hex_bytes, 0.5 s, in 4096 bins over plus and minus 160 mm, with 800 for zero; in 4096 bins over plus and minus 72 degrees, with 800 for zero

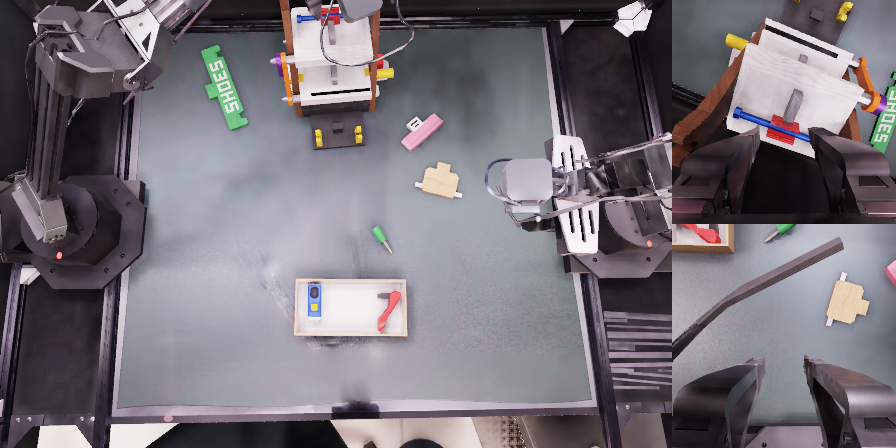R 264 616 148, -34 94 -1, -2 0 100, 29. L -5 598 472, 3 100 2, -90 4 -44, 41. Camera 802, 0 98 21, 100 0 0

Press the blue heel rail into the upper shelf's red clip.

8008008008008008007587618068F57C77839D0350
